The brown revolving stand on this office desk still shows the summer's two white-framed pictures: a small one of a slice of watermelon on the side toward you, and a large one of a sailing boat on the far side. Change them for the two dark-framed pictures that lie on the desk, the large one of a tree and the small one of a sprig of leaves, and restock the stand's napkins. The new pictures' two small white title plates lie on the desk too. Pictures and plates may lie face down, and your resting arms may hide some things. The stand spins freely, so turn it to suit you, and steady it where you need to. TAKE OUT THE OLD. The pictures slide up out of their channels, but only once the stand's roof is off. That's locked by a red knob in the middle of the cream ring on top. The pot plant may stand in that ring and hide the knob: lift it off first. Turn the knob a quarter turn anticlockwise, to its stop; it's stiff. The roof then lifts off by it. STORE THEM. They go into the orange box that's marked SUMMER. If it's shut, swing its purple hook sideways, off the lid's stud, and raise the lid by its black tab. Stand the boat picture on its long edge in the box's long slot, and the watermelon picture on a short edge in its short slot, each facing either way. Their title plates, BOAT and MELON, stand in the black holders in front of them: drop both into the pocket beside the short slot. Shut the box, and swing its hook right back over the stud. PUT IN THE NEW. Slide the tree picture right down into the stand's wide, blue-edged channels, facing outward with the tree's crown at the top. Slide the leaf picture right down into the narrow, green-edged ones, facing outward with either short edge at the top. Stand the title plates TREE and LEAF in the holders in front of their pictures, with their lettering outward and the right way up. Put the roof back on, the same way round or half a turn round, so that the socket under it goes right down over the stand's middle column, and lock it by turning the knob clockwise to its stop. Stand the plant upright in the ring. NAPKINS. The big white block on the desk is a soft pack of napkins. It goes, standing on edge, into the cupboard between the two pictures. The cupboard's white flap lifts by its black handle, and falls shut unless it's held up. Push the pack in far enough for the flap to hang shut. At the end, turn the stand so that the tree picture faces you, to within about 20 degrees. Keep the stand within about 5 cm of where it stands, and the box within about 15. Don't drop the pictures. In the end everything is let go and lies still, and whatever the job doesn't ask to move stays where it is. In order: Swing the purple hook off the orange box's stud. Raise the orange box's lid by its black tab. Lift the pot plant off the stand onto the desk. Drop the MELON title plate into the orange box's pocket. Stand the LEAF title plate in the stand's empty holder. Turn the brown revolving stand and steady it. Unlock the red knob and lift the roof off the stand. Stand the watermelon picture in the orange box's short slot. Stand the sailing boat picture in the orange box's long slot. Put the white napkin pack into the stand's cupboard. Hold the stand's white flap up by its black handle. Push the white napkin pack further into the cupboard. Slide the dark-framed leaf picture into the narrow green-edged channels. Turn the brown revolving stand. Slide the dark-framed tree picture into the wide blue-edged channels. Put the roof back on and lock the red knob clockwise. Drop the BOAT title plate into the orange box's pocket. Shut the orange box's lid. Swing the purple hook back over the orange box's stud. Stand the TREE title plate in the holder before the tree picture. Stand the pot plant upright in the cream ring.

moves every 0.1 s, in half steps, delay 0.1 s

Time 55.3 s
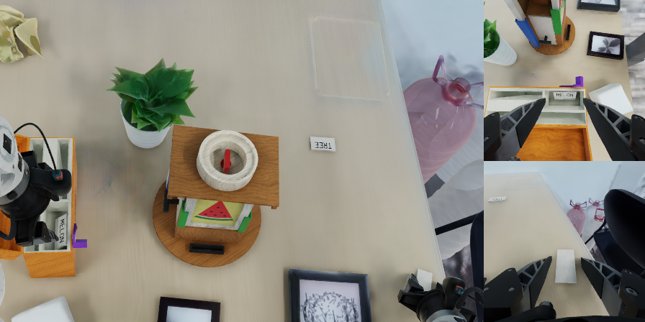C561 R647796342518566573597500476052e588754233 L466755348534594504510500400066e454643286

hold
hold
hold
R500500500501500499460
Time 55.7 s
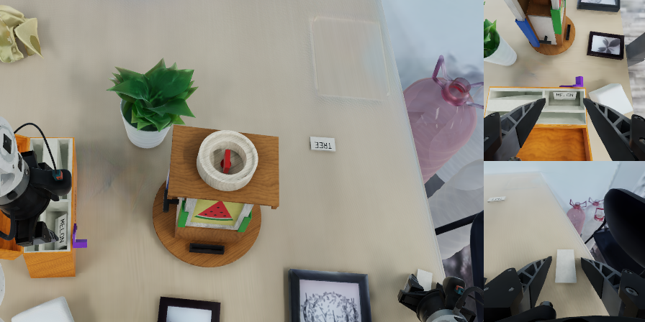C561 R646796342518567572597500476052e588754233 L466755348534594504510500400066e454643286

R500500500501500499460
R500502500500500500462
R500502500500500500470
R500502500500500500470
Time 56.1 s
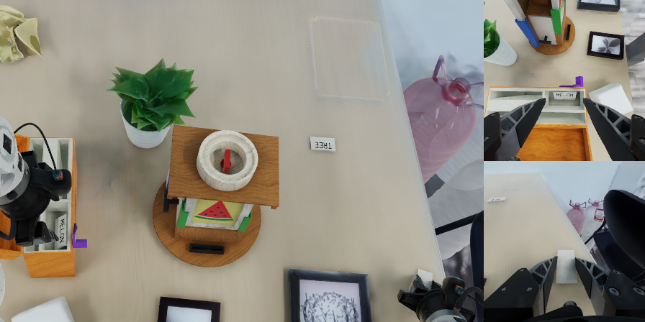C561 R646796342518566573597500476031e588754233 L466755348534594504510500400066e454643286

R500502500500500500470
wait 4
R500472500
R500442500
R503448503
R506476503
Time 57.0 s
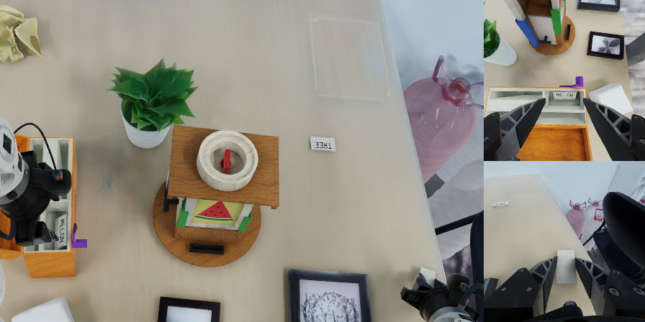C561 R646791342518567572597501475031e588754233 L466755348534594504510500400066e454643286

R503494500
R503494500
R503494500
R503494500
R501496501
hold
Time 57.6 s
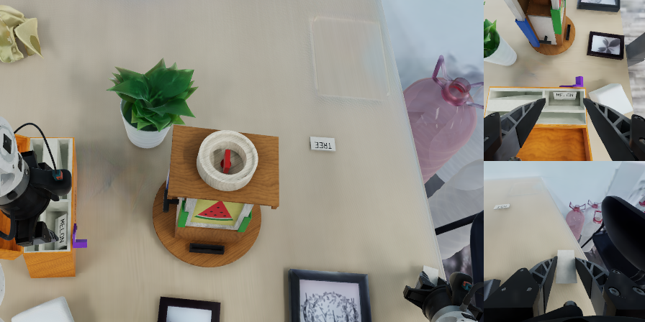C561 R646789342518566573597500476031e589754233 L466755348534594504510500400066e454643286

hold
R499498501e504500499
R493494504503498503490e504498496
R483492506506496506490e506498491
R475488509507496507490e507496484
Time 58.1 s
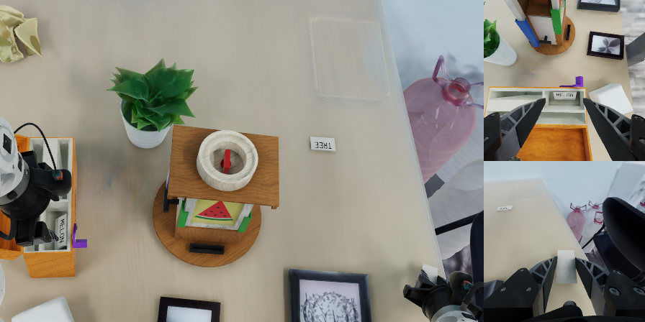C561 R645788343517565574597502477031e589754232 L466755348534594504510500400066e454643286

R466486509510496510490e508494480
R459482511512496514490e509492476
R453482508510496515490e511490472
R446480507512496517490e512488470
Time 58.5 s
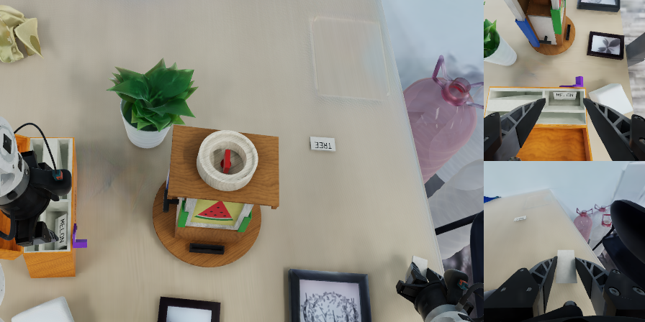C561 R638784346509560580597512480031e591753228 L466755348534594504510500400066e454643286

R439478502510494521490e514486466
R435480498509494525490e515484464
R433480497509496528490e515482464
R431484491508496530490e514480463
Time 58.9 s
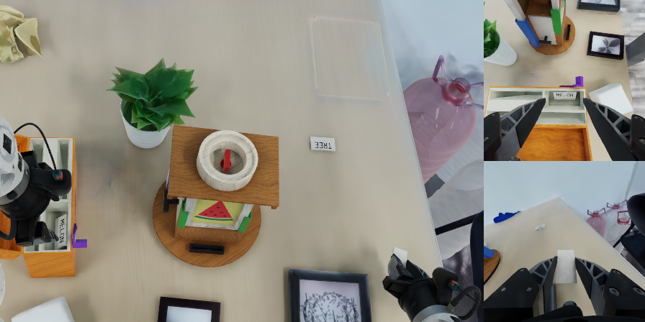C561 R625779347496553585594531485031e593750222 L466755348534594504510500400066e454643286

R428486486503496531490e515478462
R428488480501498534490e515476462
R427488477501498534490e514476463
R429492473496498533490e514476466
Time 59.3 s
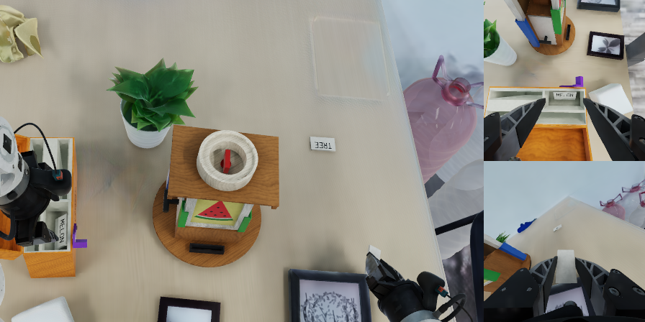C561 R611775345484548587585551488031e596747216 L466755348534594504510500400066e454643286

R430494471492498534490e514476469
R434492470492496534490e514476471
R439494469491498533490e512478473
R444496468491498530490e511478474
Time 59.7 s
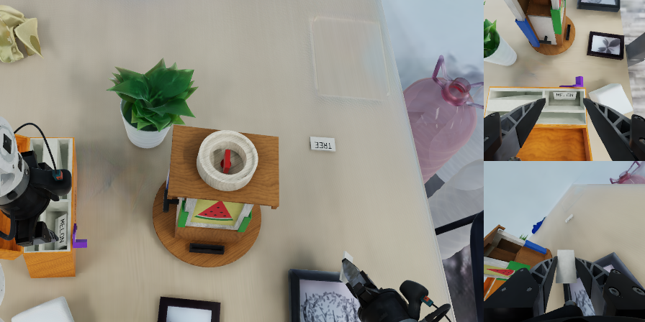C561 R596773340470544585568572487031e599742209 L466755348534594504510500400066e454643286

R449496470489498526490e511480477
R459498474489498523490e510482481
R464498479493498519490e507486487
R474500483493498513490e505490489
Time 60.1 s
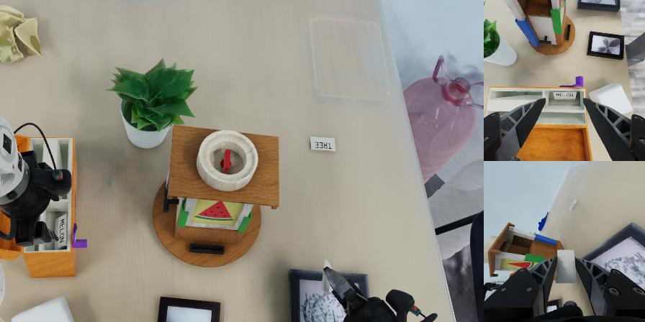C561 R586771335461543581554583482031e600738205 L466755348534594504510500400066e454643286

R484500488494500509490e503494494
R494500494e501496496
R497502497
hold
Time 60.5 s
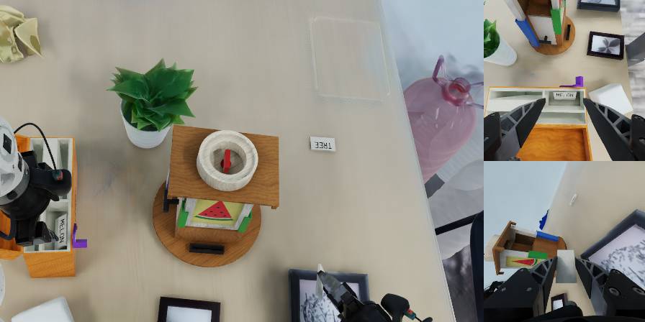C561 R583771333459543580549585480031e601737204 L466755348534594504510500400066e454643286

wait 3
R496498501e501502501
R483494506500500508490e501504504
R466484512500502520490e503508508
R454478516498502528490e502512513
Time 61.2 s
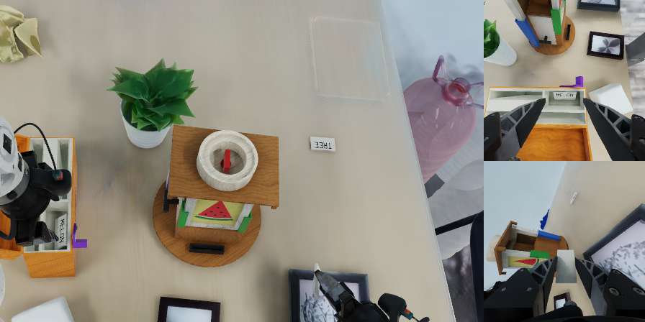C561 R581770333457541580545587480031e601737204 L466755348534594504510500400066e454643286

R440472519496502535490e502516518
R430468521495502543490e502518521
R418466516491498547490e500520523
R410464510487496551490e500522525
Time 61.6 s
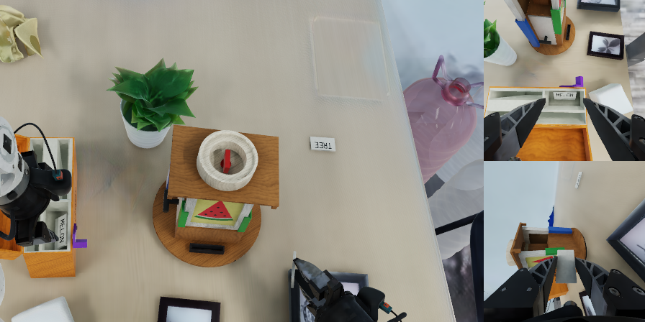C561 R570765336450533580523594476031e601739207 L466755348534594504510500400066e454643286

R401462505483492553490e502522527
R397462495477488553490e500522528
R397458486474484553490e500520528
R395456476474480550490e502518527
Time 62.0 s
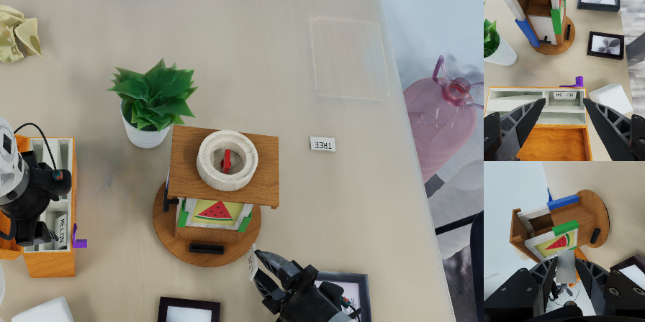C561 R550758336435521573487592462031e601743212 L466755348534594504510500400066e454643286

R398456468472478546490e502518527
R405454461472476543490e500516525
R414456456475474537490e502514524
R427460457479474530490e500514523
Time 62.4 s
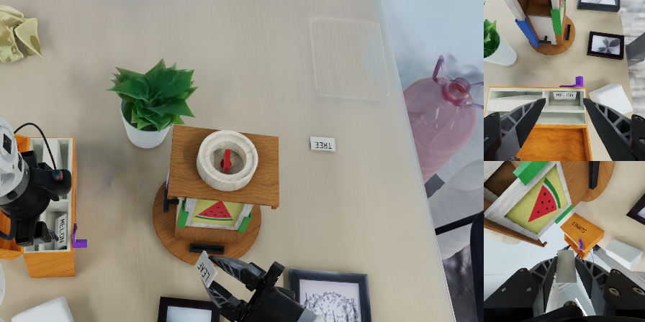C561 R528749329419510558465572440031e601746216 L466755348534594504510500400066e454643286

R443466461482478524490e500512520
R460472472488484519490e500508514
R477484483493490510490e502506510
R491494494e500504506
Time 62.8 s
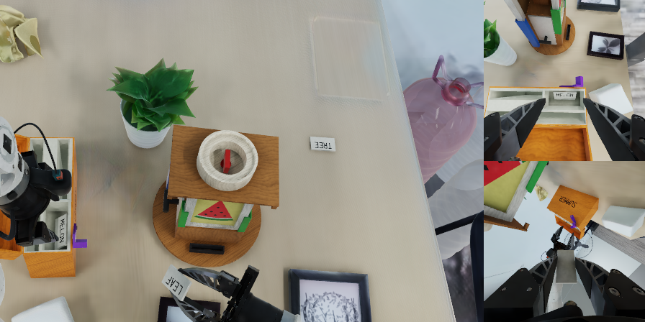C561 R515742320410500544464555425031e602748219 L466755348534594504510500400066e454643286

hold
hold
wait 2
L529474478500500500506
L561448457500500500506
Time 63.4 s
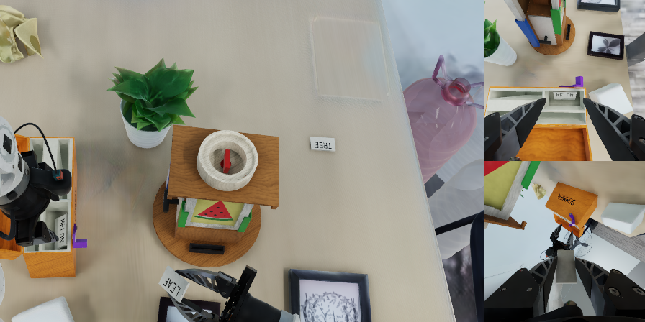C561 R515741320410500543464554424031e602748220 L466755348534594504510500400066e454643286

L546458470
L514484491
hold
hold
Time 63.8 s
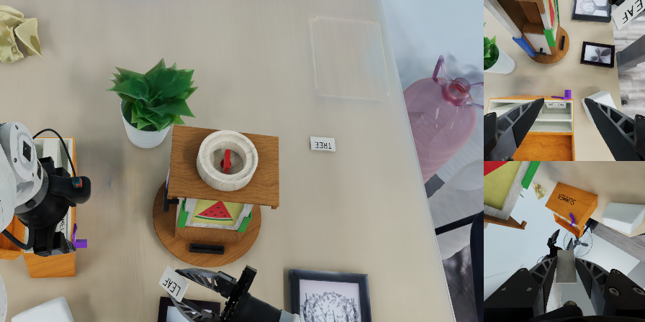C561 R515741320410500543464554424031e602748220 L474748343535594504510500400072e456636280

hold
L506500494497492497500e496500493
L522496483494474486500e477502475
L549490464488454469500e451510450
L575482445481442456500e434520430
L599472432471438447500e427530421
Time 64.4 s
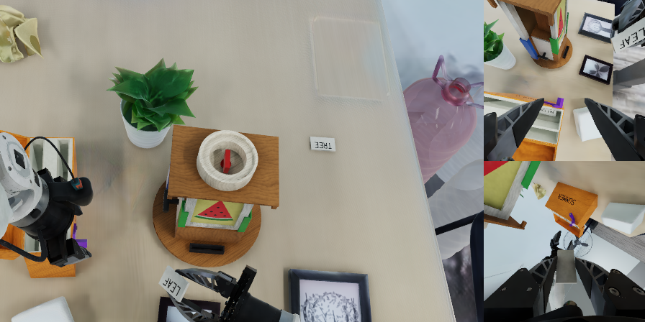C561 R515741320410500543464554424031e602748220 L481747338547588507533490406072e450638274

L615458424465446444500e431540422
L615450424462462447500e441546429
L601450433468476455500e455542446
L566464458480488472500e474528466
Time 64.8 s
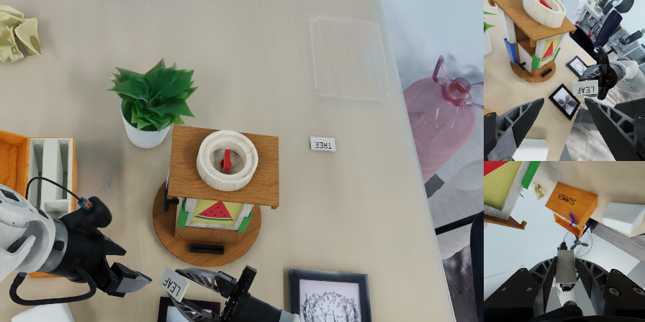C561 R515741320410500543464554424031e602748220 L502739323573568508553451430072e438645260

L527482481494496489500e490512485
L506494497
hold
hold
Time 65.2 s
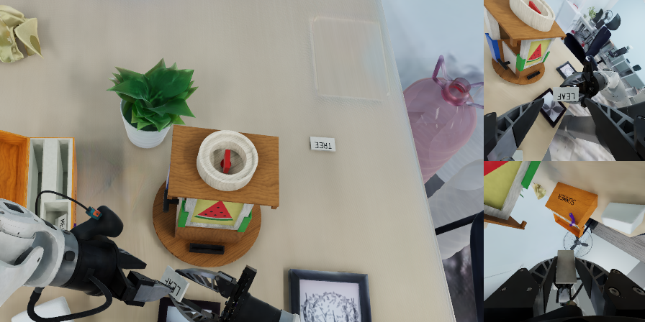C561 R515741320410500543464554424031e602748220 L508736319578562507551443435072e435648256

hold
L504504499508492489500
L506508497515482479500
L507512490517478474500
L507510490518478476500
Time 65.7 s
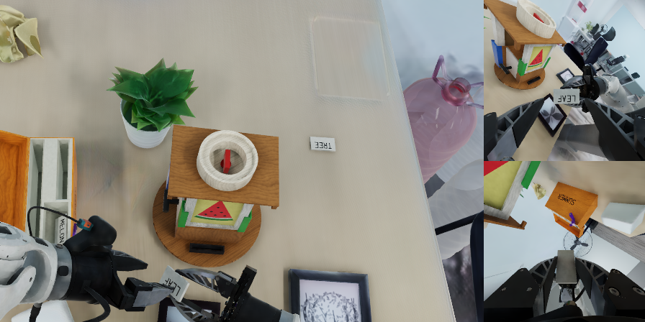C561 R515741320410500543464554424031e602748220 L509737319583553519550444435072e432652251

L507510490518478476500
L506512491518478476500
L505514489517478474500
L505514489517478474500
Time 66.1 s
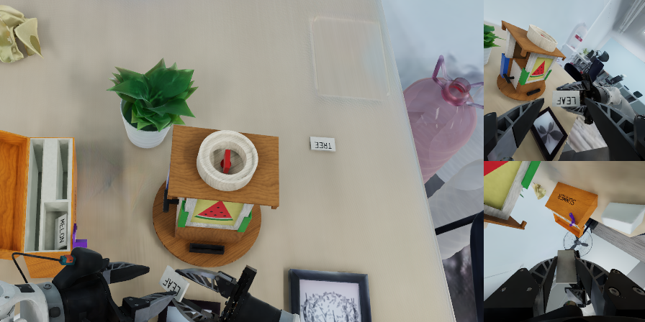C561 R515741320410500543464554424031e602748220 L510739318586533539551444434072e428659245

L505514489515480476500
L505514489515480476500
L506516491517478474500
L504516490515478476500
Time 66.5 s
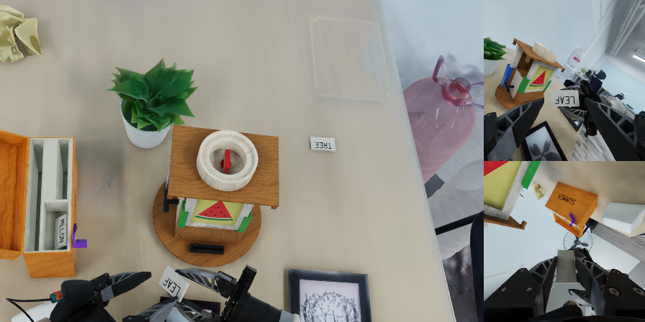C561 R515741320410500543464554424031e602748220 L511740317584514553551444434072e425668244

L503512491508486486500
L503512494507488487500
L503510497512486484500
L503512494510486484500
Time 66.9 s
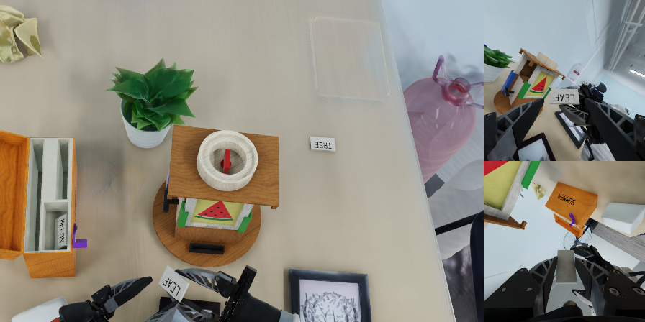C561 R515741320410500543464554424031e602748220 L512741316577497563551444435072e424681242

L504508499506492491500
L506504503
L506500506
L507500507
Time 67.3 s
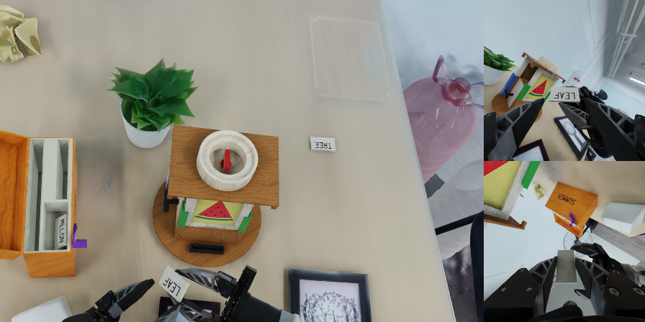C561 R515741320410500543464554424031e602748220 L513743316573489568551443436072e424690240

L507500507
L507498507501500499500
L507498507
L506500506
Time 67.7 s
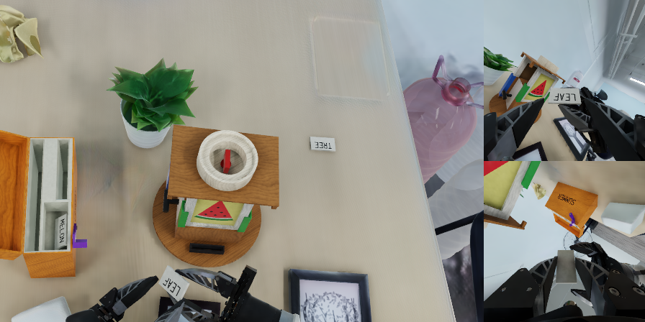C561 R515741320410500543464554424031e602748220 L514743317573488568551443435072e424692240

L506500506501498499500
L507500507
L504498504
hold
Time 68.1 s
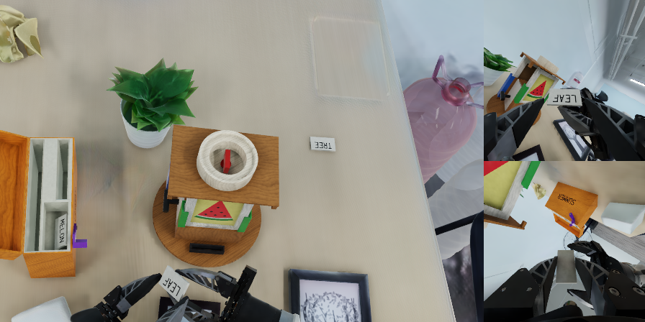C561 R515741320410500543464554424031e602748220 L515743318572487569551443436072e424694239

hold
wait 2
L500500500501500501460
L500500500501500501460
L500500500500500500460
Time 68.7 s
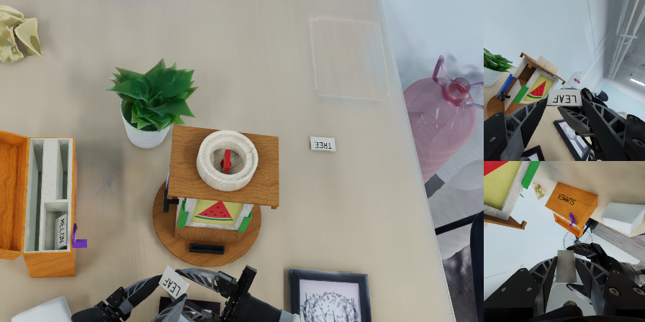C561 R515741320410500543464554424031e602748220 L516742318572487568551443436059e424695239

L500500500500500500460
L500500500500500500460
L500500500500500500460
hold
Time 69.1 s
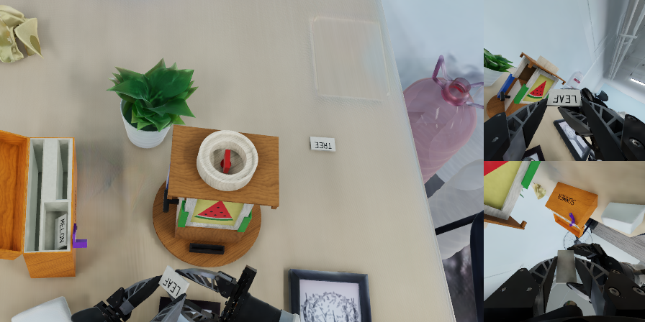C561 R515741320410500543464554424031e602748220 L515743318572487568551443436056e424695239

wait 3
R500500500500500500516
R500500500500500500516
R500500500500500500513
hold
hold
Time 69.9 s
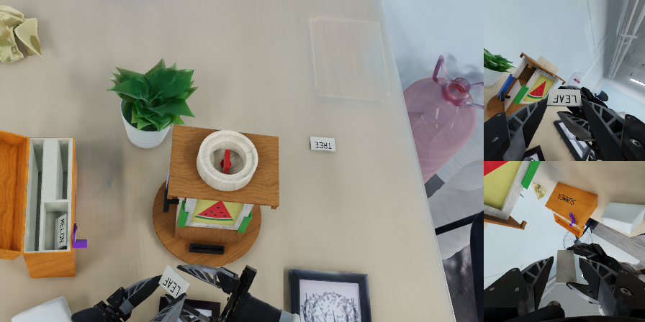C561 R515741320410500543464554424045e602748220 L515742318572487568551444435056e424695239

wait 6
R528500491504498499500
R556500479507498496500
R555506478506498494500
R539508488514494488500
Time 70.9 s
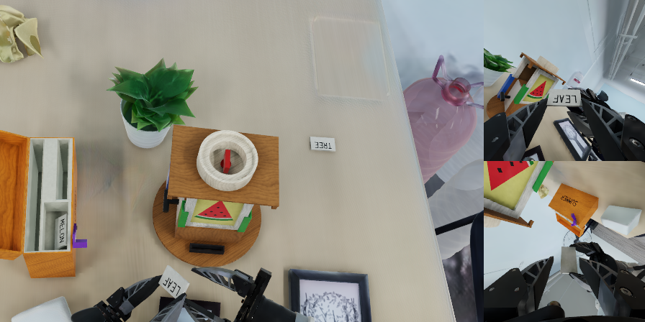C561 R522741318409499542465557426045e606747219 L515742318572487568551444435056e424695239

R537506502527492481500
R537500511532492478500
R536498512532490478500
R536498512532490478500
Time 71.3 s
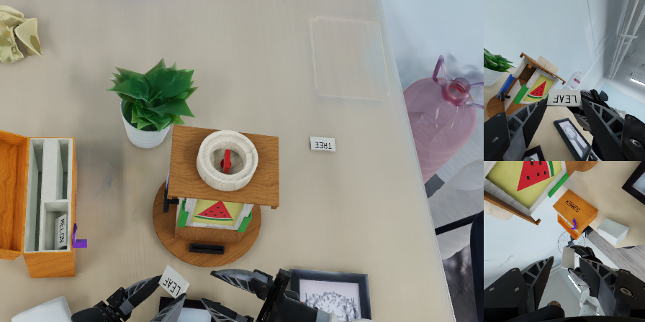C561 R528741318408502538474571434045e613746220 L515742318572487568551444435056e424695239

R536500512532490478500
R536500512531490480500
R536500512532490478500
R536502515532490478500
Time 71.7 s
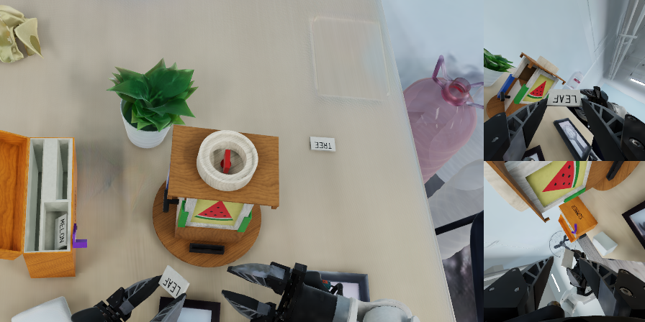C561 R536741320406508532492588454045e621746227 L515742318572487568551444435056e424695239

R536500515531490480500
R536500515531492480500
R536500512532492478500
R536498512532490478500e546482525
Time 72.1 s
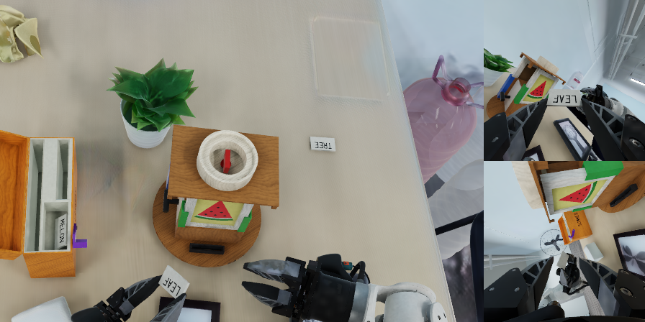C561 R543741323405516528509596475045e627746232 L515742318572487568551444435056e424695239

R536498515532490481500e551478527
R537502514532490478500
R537502514529492478500
R536498515531492480500e533480518
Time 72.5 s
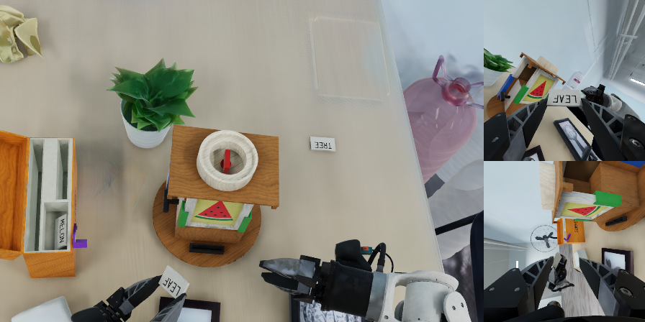C561 R551741325406523526524597499045e634742237 L515742318572487568551444435056e424695239

R536498515532490481500e561456520
R537504511531490477500
R538508509529490475500
R537504508529490478500e555446512
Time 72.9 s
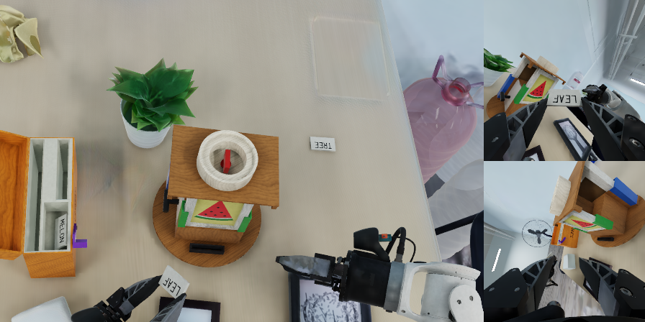C561 R557740329408529527534592520045e641738240 L515742318572487568551444435056e424695239

R537506508529490478500e547450509
R535508506528490477500
R536506509529490478500
R537502511531490480500e535450504
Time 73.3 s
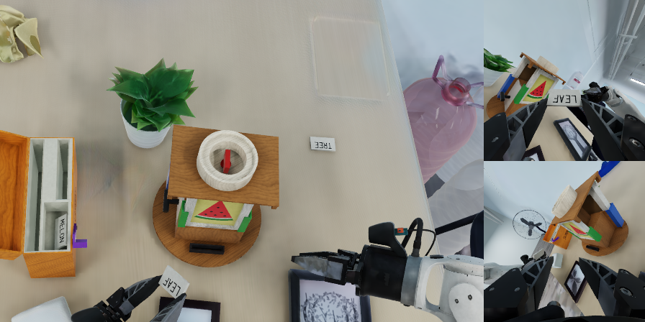C561 R565740331411537528546576546045e650728241 L515742318572487568551444435056e424695239

R537502511528490480500e547430503
R537512505526490476500
R535510506528490477500
R534506505528490480500e525448494
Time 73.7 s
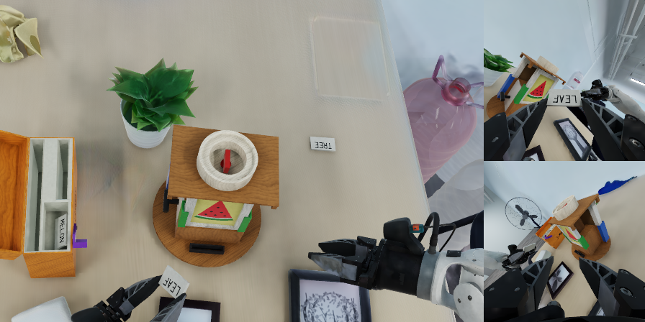C561 R573740334415542532552556564045e656719242 L515742318572487568551444435056e424695239

R534504508528490480500e523448494
R535512504525490477500
R535508506528490480500
R520506502517494488500
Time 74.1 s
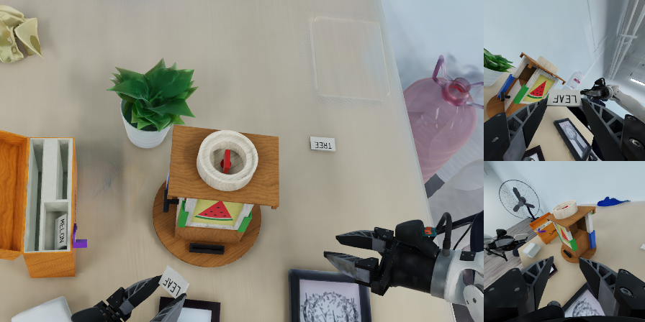C561 R579739336419546536554535577045e659713240 L515742318572487568551444435056e424695239

R517506503513496490500
R521502507517494488500
R523502505517496488500
R513504501510498493500
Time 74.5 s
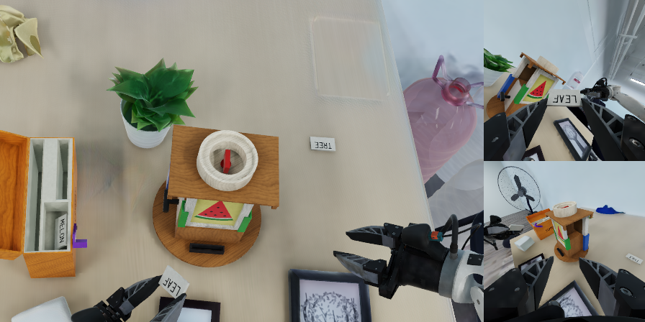C561 R584740338422549539553516584045e659711239 L515742318572487568551444435056e424695239

R508502500507498496500
R510502501508496494500
R511502503508498494500
R511502503508498494500
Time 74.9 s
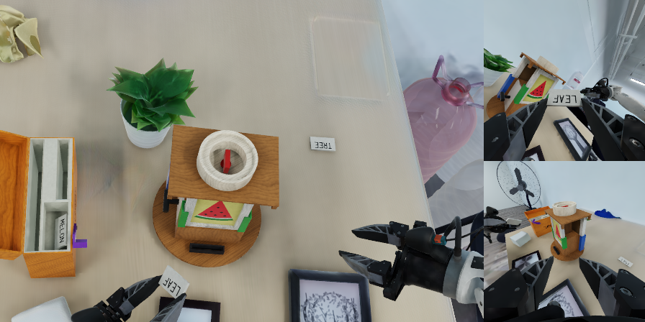C561 R586740339424550541551508585045e659711237 L515742318572487568551444435056e424695239

R510500501508498494500
R510502501508498494500
R507502501506498497500
hold
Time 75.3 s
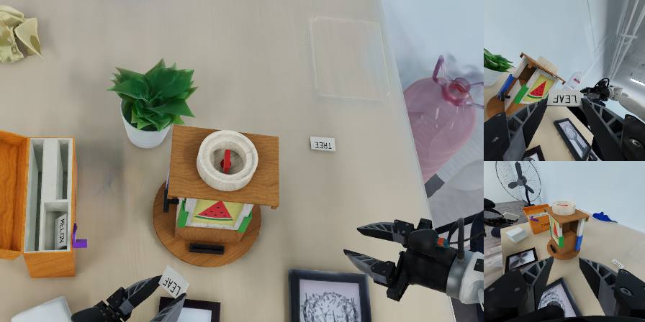C561 R588740340425550543550500586045e659711237 L515742318572487568551444435056e424695239

hold
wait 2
L499500501503502503490e500498500
L497498500504508513490e497482506
L494498500509516525490e495456511
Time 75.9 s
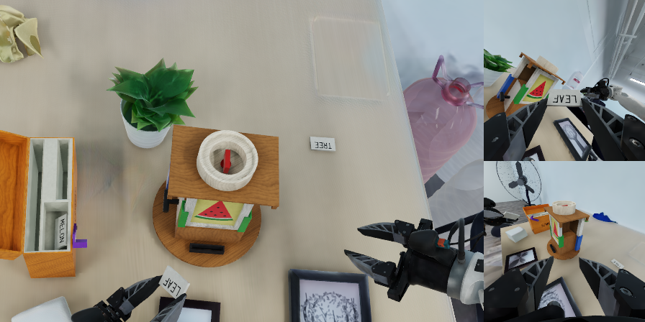C561 R589740340425550543550500587045e659710236 L515743318573488567552445434056e424693240

L493496502515524539490e496436518
L493498502518530551490e499418527
L493504499519538560490e506402537
L491512494521544570490e515394545
